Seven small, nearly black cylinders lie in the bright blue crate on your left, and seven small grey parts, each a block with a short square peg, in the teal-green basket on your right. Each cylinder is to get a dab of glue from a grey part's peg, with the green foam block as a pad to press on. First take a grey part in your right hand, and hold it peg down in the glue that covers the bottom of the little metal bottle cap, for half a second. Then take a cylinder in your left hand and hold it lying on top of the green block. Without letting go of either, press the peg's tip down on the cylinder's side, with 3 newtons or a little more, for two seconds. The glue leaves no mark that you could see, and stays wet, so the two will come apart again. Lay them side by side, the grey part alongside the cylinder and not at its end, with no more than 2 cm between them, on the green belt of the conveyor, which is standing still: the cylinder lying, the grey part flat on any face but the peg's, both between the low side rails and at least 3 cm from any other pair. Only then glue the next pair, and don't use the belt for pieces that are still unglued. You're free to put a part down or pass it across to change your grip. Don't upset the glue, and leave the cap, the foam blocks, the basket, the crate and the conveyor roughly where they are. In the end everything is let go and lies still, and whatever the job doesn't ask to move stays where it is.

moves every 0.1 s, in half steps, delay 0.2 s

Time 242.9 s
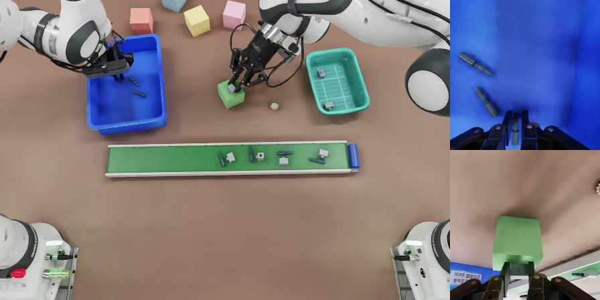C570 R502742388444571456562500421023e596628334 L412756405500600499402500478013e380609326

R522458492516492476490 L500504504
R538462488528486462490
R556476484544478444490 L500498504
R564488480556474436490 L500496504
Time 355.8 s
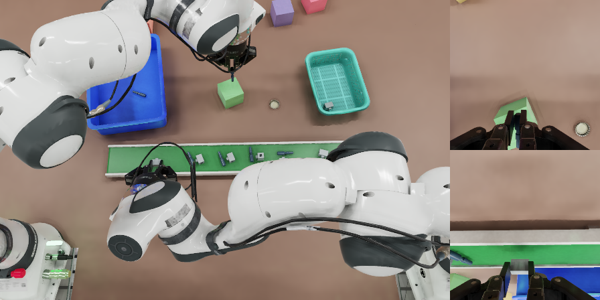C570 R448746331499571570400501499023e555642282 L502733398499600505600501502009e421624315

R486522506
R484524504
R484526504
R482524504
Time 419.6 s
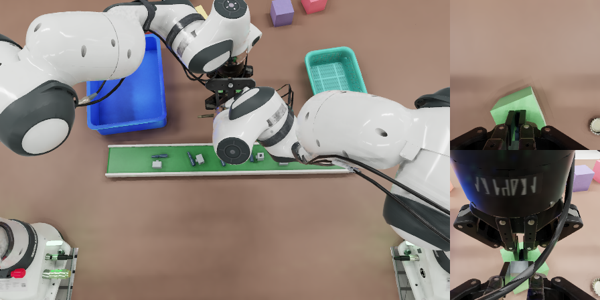C570 R500739382498567574600500503023e571616287 L500744390499600504600501502008e417623320

R500512500 L500512502
R500512500 L500512502
R500512500 L500512502
R500512500 L500512502
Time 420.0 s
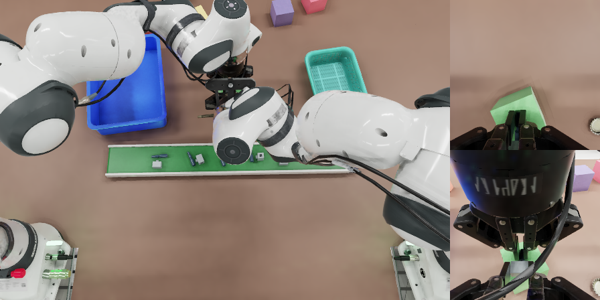C570 R500739382498567574600500503023e571616287 L500744390499600504600501502008e417623320

R500512500 L500512500
R500512500 L500512502
R500512500 L500512502
R500512500 L500512502
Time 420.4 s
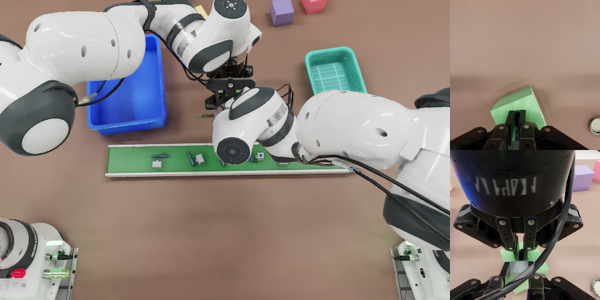C570 R500739382498567574600500503023e571616287 L500744390499600504600501502008e417623320

R500512500 L500512500
R500512500 L500512500
R500512500 L500512500
R500512500 L500512500
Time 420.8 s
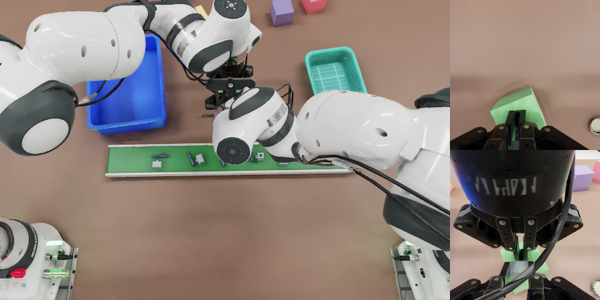C570 R500739382498567574600500503023e571616287 L500744390499600504600501502008e417623320

R500512500 L500512500
R500512500 L500512500
R500512500 L500512500
R500512500 L500512500
R500512500 L500512500
R500512500 L500512500
R500512500 L500512500
R500512500 L500512500
R500512500 L500512500
R500498500 L500512500
R500486500 L500510500
R500470498 L500498500
R500452496 L500484500
R500442484 L500466500
R504434472 L498446500
R504430448500498496490 L498434506
R508430426498496492490 L494426508
R500440412494482480490 L488428518
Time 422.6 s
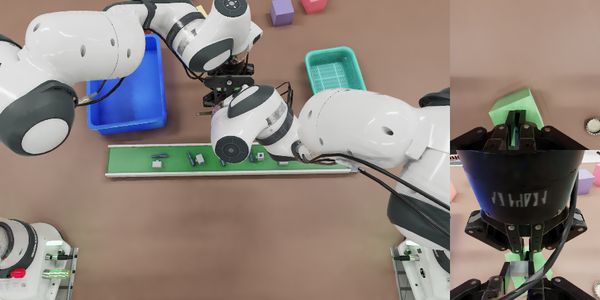C570 R498734382497566575600502503023e573614287 L501742392501600506600499502008e417623320

R492450408488468466490 L486434526
R474466418488448446490 L484450524
R460478428492434432490 L484462518
R446490438496424424490 L488474506
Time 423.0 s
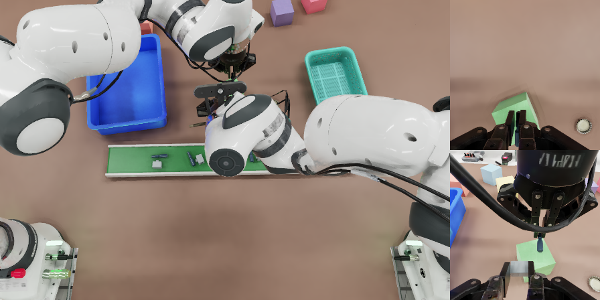C570 R494729373495567575599492513023e576611284 L501735395500600506600499503008e416622319

R434494446500418420490 L490482498
R424498452504414418490 L492484494
R418506458506412416490 L492484494
R414512458508410416490 L494484494
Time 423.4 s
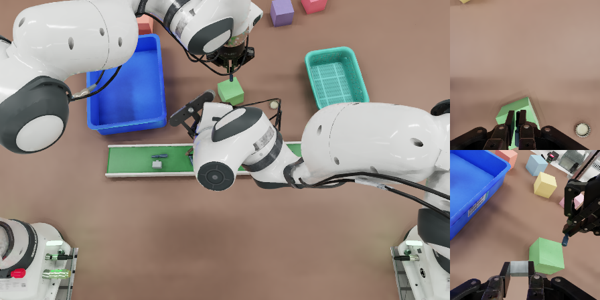C570 R486728363492569572577458548023e576610283 L501733397500600507600499504008e415622320

R410514458508410416490 L494484494
R408514458510410416490 L494486494
R408512458510408416490 L496488494
R408510458512408418490 L496492494
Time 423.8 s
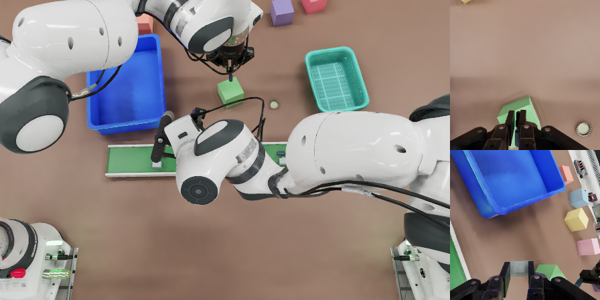C570 R472731355487569571516431570023e571615284 L500732397499600506600500503008e415622320

R408510458512408418490 L496494496
R408510458514408418490 L496494496
R408510458514408418490 L496498498
R406510456516410420490 L496500496
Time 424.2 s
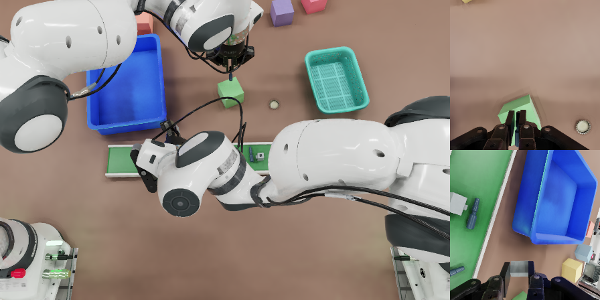C570 R458733348482570569454432557023e566622285 L500731397499600505600500503008e415622320

R406512456516410422490 L496502496
R406512456516410422490 L496502496
R408512456518410422490 L498502498
R410516458520416428490 L498500498
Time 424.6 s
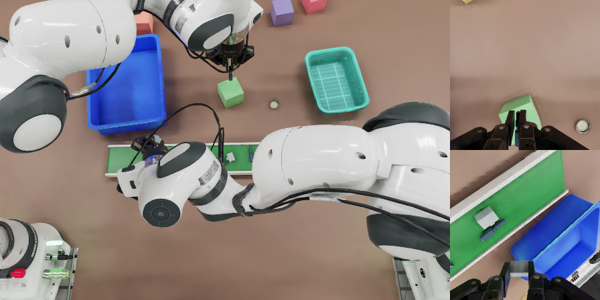C570 R447735342479571567416452524023e563628287 L500731397499600505600501503008e415621320

R414520458522420432490
R430528466520438448490
R446536474516452460490
R466536484510470476490 L502504502
